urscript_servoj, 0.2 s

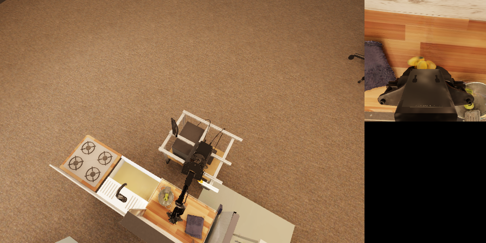R joints 6 21 17 2 50 0, 342 31 50, 3 -1 -100, 8 -100 1, 31. Camera 329 73 1335, -38 -22 -90, -49 87 0
servoj([0.1034, 0.3599, 0.2894, 0.0268, 0.8664, 0.0017])
rq_move(94)

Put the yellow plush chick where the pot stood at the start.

servoj([0.0748, 0.4338, 0.1967, 0.0304, 0.9152, -0.0193])
rq_move(149)
